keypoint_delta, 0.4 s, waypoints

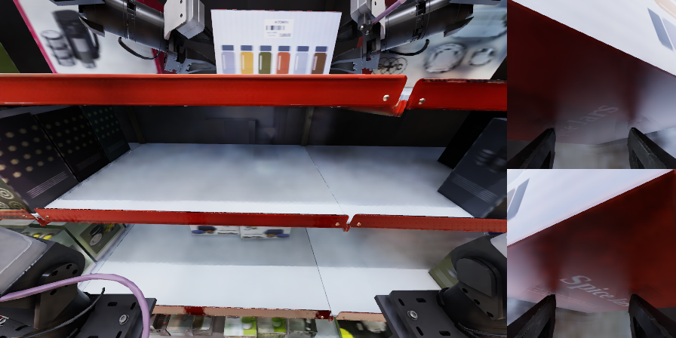R 163 -28 439, -84 29 46, -2 -86 51, 49. L -89 -24 432, 83 28 49, 0 86 -50, 49. Camera 691, 0 53 85, 100 -1 0

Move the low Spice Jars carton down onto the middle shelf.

R502500502502504502502496505 L499500501497499506496499505
